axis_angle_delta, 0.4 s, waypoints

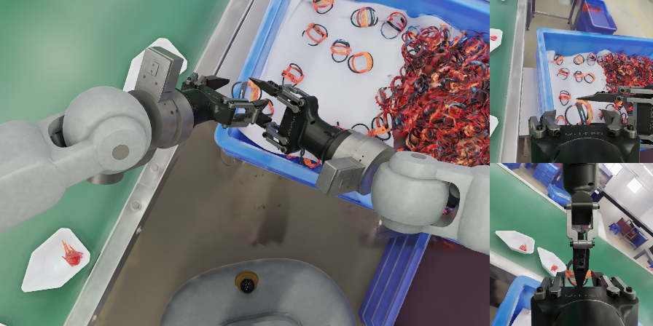R 446 -54 226, 69 58 -43, 70 -40 59, 41. L 451 -49 227, 29 -59 -75, -65 -70 30, 76. Camera 205 -6 1055, 16 -3 -99, -16 -99 0

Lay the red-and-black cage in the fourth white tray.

right position: 0.0 0.0 0.0; gripper: 0.0
left position: 0.4 -0.5 -0.7; rotation: 0.69 -0.33 -0.64 0.2; gripper: 7.5
